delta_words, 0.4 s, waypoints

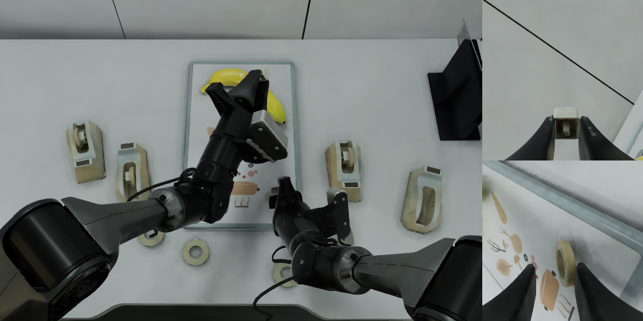R 67 829 293, -18 71 68, 18 71 -68, 27. L 26 664 437, 38 1 93, 53 82 -23, 17. Camera 875, 0 91 41, 100 0 0

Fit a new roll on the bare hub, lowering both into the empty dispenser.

R right 10 up 22 near 20 tipnear 2 ccw 8 tipright 3 open 1 L right 0 close 17
